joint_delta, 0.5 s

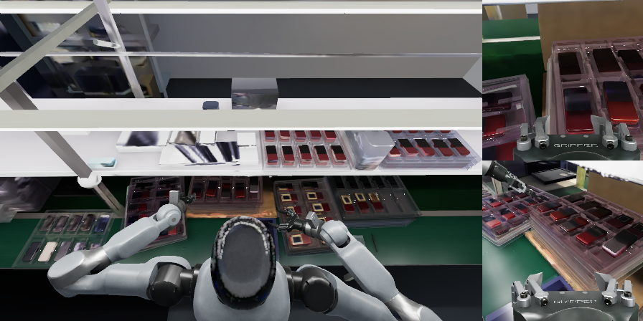R joints -121 20 73 139 56 -29 -29, 330 -145 295, 46 70 -54, 84 -55 0, 75. L joints 94 -6 -38 -131 -100 21 -43, 483 310 231, 76 -4 -65, -5 -100 0, 60. Camera -127 0 1282, 63 2 -77, 4 -100 0

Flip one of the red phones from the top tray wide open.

R487477505505512505516499 L502502499500499498500499
